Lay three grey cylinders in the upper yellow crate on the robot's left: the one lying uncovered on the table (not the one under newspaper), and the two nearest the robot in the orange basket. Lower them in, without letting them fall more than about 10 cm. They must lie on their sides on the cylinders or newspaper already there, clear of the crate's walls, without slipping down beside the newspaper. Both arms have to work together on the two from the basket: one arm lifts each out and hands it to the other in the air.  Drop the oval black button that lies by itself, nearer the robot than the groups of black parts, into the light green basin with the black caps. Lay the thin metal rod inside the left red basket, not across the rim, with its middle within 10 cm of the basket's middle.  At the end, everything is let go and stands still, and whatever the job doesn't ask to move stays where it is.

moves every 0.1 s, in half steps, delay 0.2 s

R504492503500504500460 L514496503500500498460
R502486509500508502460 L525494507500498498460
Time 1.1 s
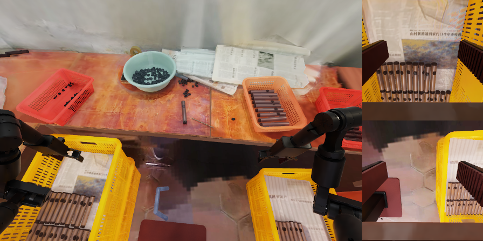C558 R603693312501600501600499495087e625660263 L374692312499600501600501492087e346664276

R511470520497516504460 L557486512501498494461e507480526
R517454528495524503469e519452532 L584478518503498492481e515472537
R524436537495534503489e523432543 L603472525504498491500
R531422542493536503500 L619470528504498491500
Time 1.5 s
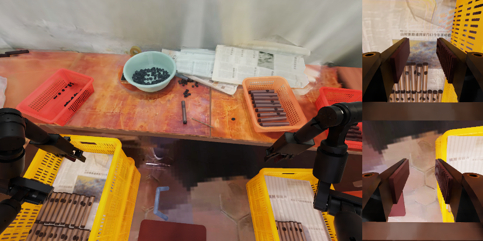C558 R605689314501600499599499485032e625656266 L383690313502600501600498493035e350663280

R534414549493540505500 L628468532502498488500e559466554
R533414551493544505500 L630468534502498488500e550458550
R532424557495546505500 L623470539506496491500
R531434563497548506500e511408530 L623472541508496491500
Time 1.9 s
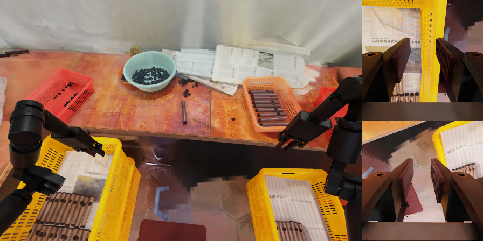C558 R612673322498600494591499458024e628640276 L408684318509600503599491495035e362657290

R528450560499550504500e508424522 L624472543511496496500
R524464555500548502500 L624474547512496500500
R520472557502548502500 L625474551514496503500
R521476561502550502500 L622476553516494503500
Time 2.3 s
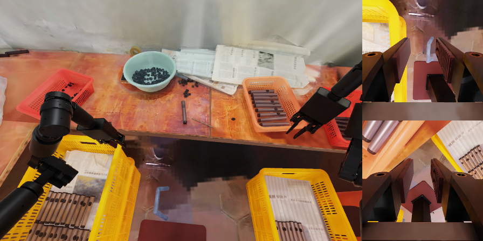C558 R620661333494599492569499428024e629624282 L434678327512599509599488497035e377649298

R521478561502550502500 L620476555516494501500
R517482560502550502500 L618478556514494501500
R516492556502548502500 L619478559514496503500
R513500549502548502500 L619478559516494503500
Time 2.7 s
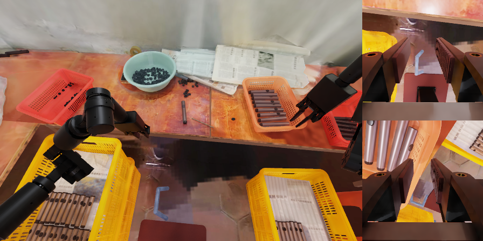C558 R625656345491600495537499407024e625613286 L459674337510598520599490500035e396639301

R510520543502538502500 L619478559516494501500
R511538541502526502500 L621478559516494501500
R505558527500512500500 L610490567516494503500
R498572512 L599502571516494503500
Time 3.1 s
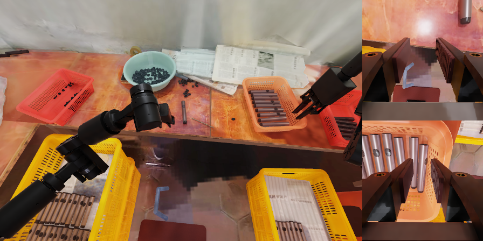C558 R631659355491600499503499400024e622608288 L488669351507595532600492504035e417625299

R495568505 L565516565514494503500
R496556501 L536532559510496502500
R496538501 L519528540506498501500
R493524503 L501522527
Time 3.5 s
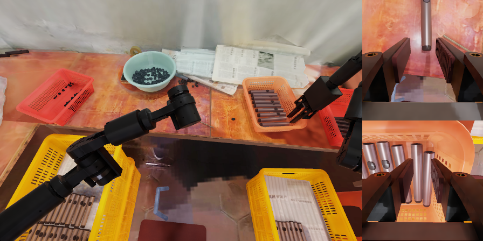C558 R631671356492600499502499400024e622614288 L503673363504591541600493505035e431615293

R493512503 L497510516e495492503
R495504503 L499504506e493494507
R493504505 L497498506
R493502505 L497498506
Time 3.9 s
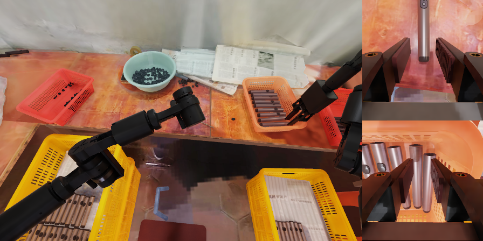C558 R631674356492600498502499400024e622617287 L504675366503591541600494506035e433614291

R495502503 L499500506
R495502503 L499502504
R493502505 L499500504
R493504505 L499500506
R493502505 L499500506
R495502503 L499502504
R495502503 L497502504
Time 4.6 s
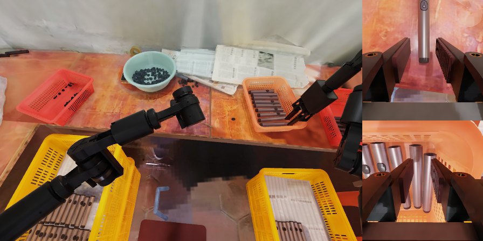C558 R631674356492600499502499400024e622617287 L503675367503591542600494506035e433613291

R495502503 L497500504
R493502505 L499500504
R493502505 L499500504
R493502505 L499500504
R493504503 L499500506
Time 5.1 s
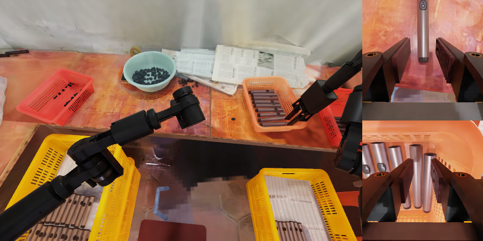C558 R631674356492600499502499400024e622617287 L504675366503591542600494506035e433613291

R495504503 L499500506
R498502502 L497502504
R495500503 L499502504
R495502503 L499500506
R498502502 L499500506
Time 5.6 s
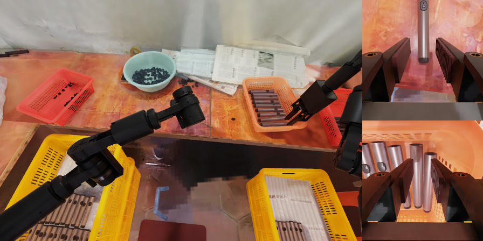C558 R631674356492600499502499400024e622617287 L504675366503591542600494506035e433613291

L499500504
R495500503
R495500503 L497500504
R498502502 L497500506
L499500506
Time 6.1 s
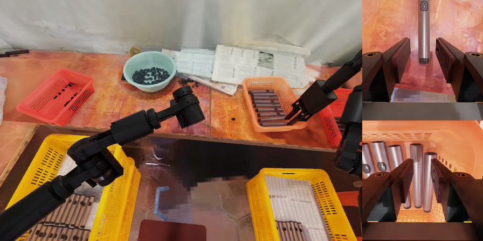C558 R631674356491600499502499400024e622617287 L504675367503591542600494506035e433613291

R497502504 L499502504
R495502503
R496502501 L499500504
R496500501 L499500504
L499500504
R497502504 L499500506
R496510509 L498506510504498499500
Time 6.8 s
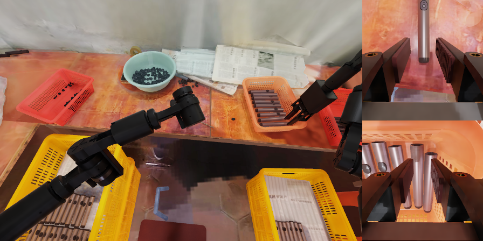C558 R631674356492600499502499400024e622617287 L504675367503591542600494506035e433614291

R495518515 L499514516506498499500
R493524517 L499526526508500499500
R492526519502500502500 L500532533512500500500
R492524513 L499532528510500502500
R493522505 L500526522506500501500
